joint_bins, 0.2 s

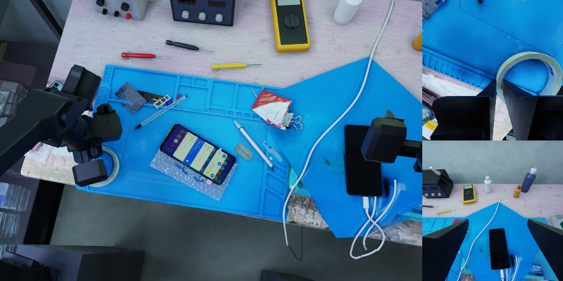R joints -1 69 74 -44 -1 0, 352 -310 290, 78 1 -63, 1 -100 -1, 86. L joints -9 101 61 -50 0 56, 294 264 23, 1 0 -100, -91 -42 -1, 7. Camera 121 -26 848, 27 4 -96, 15 -99 0

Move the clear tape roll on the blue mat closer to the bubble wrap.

128 128 128 128 128 128 255 128 126 130 124 128 128 0
